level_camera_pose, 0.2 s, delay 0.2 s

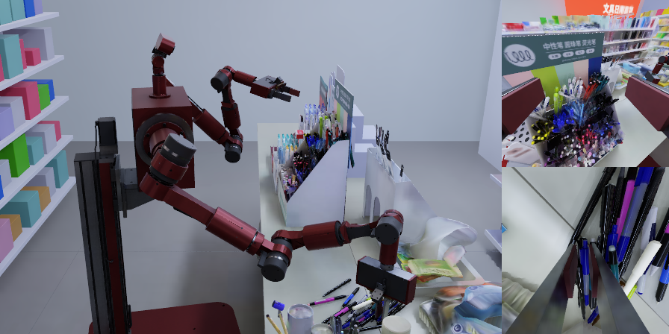R 369 924 1321, -2 100 -3, -73 0 68, 13. L 162 479 2125, 89 24 -40, -41 0 -91, 92. Base. Camera 958, 0 34 94, 100 0 0
R592731580498600497427500568013 L540620781589524460459500409092 B500500500

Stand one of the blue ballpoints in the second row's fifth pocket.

R592732581497600497427500568010
